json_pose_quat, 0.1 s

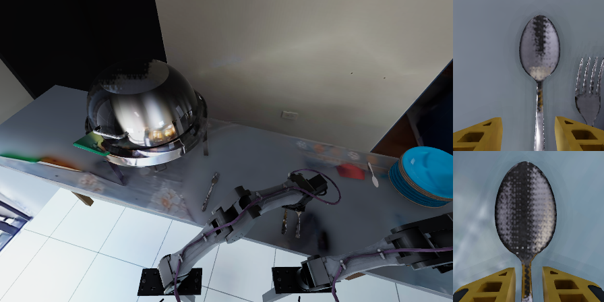R 66 -717 7, 9 -33 -94, -96 -27 0, 15. L 268 -213 51, 33 -7 -94, -28 -96 -2, 36. Camera -115 68 850, 63 -3 -77, -2 -100 3
{"right": {"position": [0.066, -0.717, 0.007], "rotation": [0.107, 0.786, -0.593, 0.138], "gripper": 0.015}, "left": {"position": [0.268, -0.213, 0.051], "rotation": [0.014, 0.975, -0.139, 0.171], "gripper": 0.036}}

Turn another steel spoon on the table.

{"right": {"position": [0.066, -0.714, 0.014], "rotation": [0.100, 0.787, -0.594, 0.135], "gripper": 0.000}, "left": {"position": [0.262, -0.166, 0.067], "rotation": [0.025, 0.980, -0.090, 0.176]}}
